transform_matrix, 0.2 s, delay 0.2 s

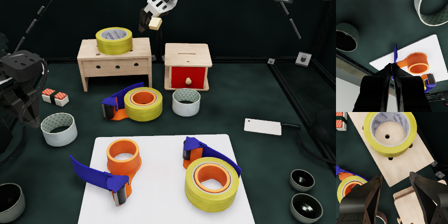R 260 45 210, 25 57 -79, 92 -39 1, 44. L -79 267 144, -24 -37 -90, 84 -54 0, 0. Camera -502 23 510, 77 -5 -63, -5 -100 2
right matrix: 0.299 0.922 0.246 0.260 0.728 -0.387 0.566 0.045 0.617 0.009 -0.787 0.210; gripper: 0.044
left matrix: 0.483 0.842 -0.240 -0.079 0.756 -0.539 -0.372 0.267 -0.443 -0.001 -0.897 0.144; gripper: 0.000

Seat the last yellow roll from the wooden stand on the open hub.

right matrix: 0.377 0.863 0.335 0.303 0.656 -0.504 0.562 0.077 0.654 0.008 -0.757 0.215
left matrix: 0.482 0.843 -0.239 -0.079 0.756 -0.538 -0.372 0.267 -0.442 -0.002 -0.897 0.144
